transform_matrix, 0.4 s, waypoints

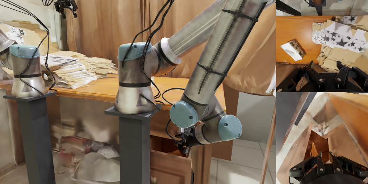R 192 -406 -185, 56 63 -54, 70 0 72, 32. L 371 338 420, 45 -1 -89, 0 100 -1, 88. Camera -584 -548 211, 89 39 -21, 40 -92 0
right matrix: -0.451 0.695 0.560 0.192 0.777 -0.003 0.629 -0.406 0.439 0.719 -0.539 -0.185; gripper: 0.032
left matrix: -0.891 0.002 0.455 0.371 -0.004 1.000 -0.012 0.338 -0.455 -0.013 -0.890 0.420; gripper: 0.088

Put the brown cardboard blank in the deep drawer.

right matrix: -0.451 0.694 0.561 0.191 0.777 -0.004 0.630 -0.407 0.439 0.720 -0.537 -0.184; gripper: 0.045
